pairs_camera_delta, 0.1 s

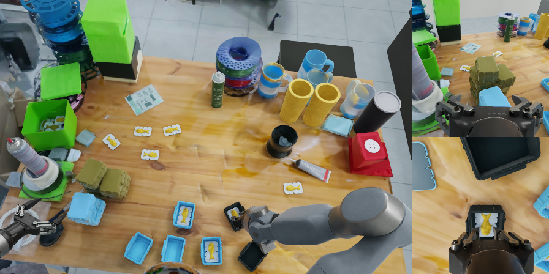R 117 302 1219, -21 12 97, -89 38 -24, 28. L -486 221 1022, 37 -33 87, 89 40 -23, 103. Camera 1233, 2 -48 -88

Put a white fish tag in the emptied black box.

R: position x=+1 y=-1 z=-2 rotation rx=+0.0 ry=+0.1 rz=+0.1 grip=+1
